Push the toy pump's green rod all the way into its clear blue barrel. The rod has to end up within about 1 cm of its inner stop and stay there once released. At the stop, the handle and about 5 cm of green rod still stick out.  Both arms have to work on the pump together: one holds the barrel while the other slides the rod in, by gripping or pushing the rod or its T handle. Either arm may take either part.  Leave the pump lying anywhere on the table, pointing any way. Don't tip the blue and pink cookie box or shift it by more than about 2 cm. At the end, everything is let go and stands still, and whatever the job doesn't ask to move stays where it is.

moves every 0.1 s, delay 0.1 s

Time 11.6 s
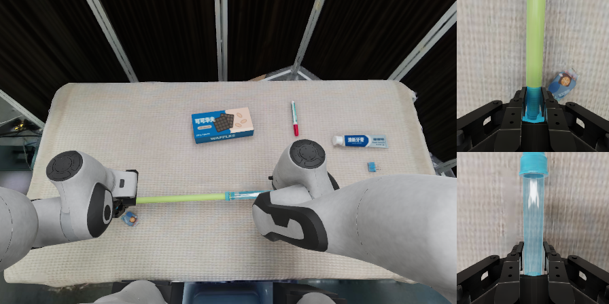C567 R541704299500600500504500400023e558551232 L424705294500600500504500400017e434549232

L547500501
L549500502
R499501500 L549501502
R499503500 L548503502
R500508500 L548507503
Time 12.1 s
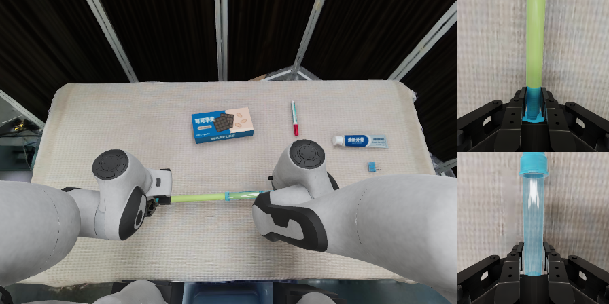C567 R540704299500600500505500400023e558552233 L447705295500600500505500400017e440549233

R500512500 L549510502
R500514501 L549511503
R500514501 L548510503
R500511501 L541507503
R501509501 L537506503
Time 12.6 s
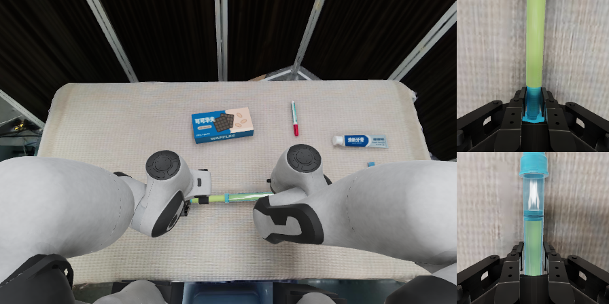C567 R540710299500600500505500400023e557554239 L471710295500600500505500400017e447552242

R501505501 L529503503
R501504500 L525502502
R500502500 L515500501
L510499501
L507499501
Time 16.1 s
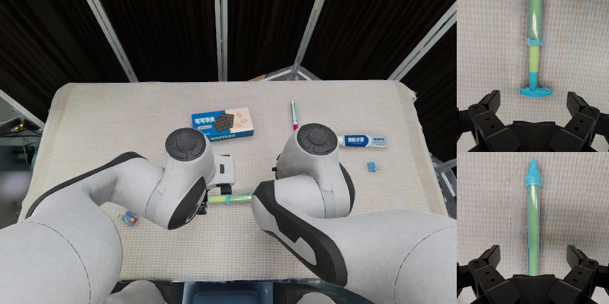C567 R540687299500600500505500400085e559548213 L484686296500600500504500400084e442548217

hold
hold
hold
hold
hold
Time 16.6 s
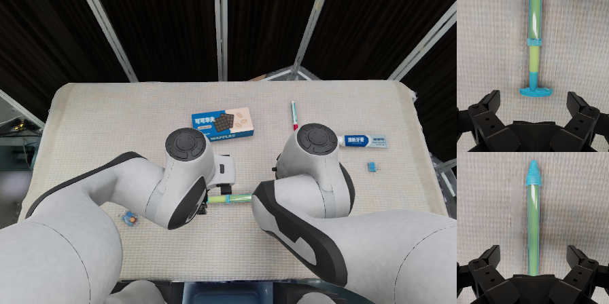C567 R540687299500600500505500400085e559548213 L484686296500600500504500400084e442548217

hold
hold
hold
hold
hold
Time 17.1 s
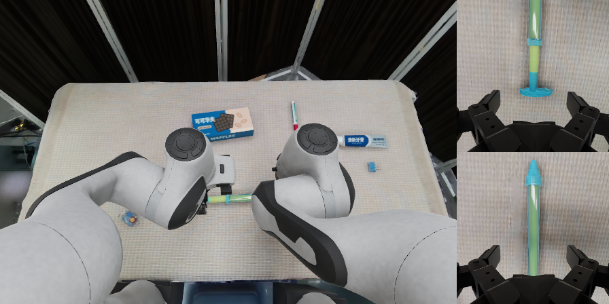C567 R540687299500600500505500400085e559548213 L484686296500600500504500400084e442548217

done
